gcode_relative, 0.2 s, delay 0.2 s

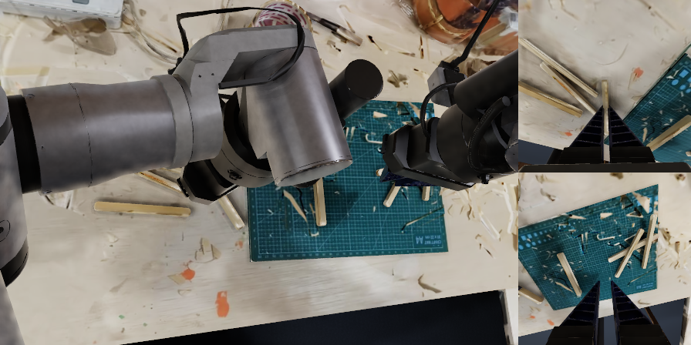R 288 -198 65, 5 -2 -100, -20 -98 1, 21. L 285 30 12, 0 0 -100, 53 -85 0, 9. Camera 142 212 703, 21 -32 -92, -3 -94 33

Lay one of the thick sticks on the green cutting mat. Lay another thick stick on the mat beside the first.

T1 G91 G1 X0.0 Y0.0 Z0.0 A0.0 B0.0 C0.0 S22.6
T2 G91 G1 X-0.7 Y0.3 Z19.7 A0.0 B0.0 C0.0 S0.0
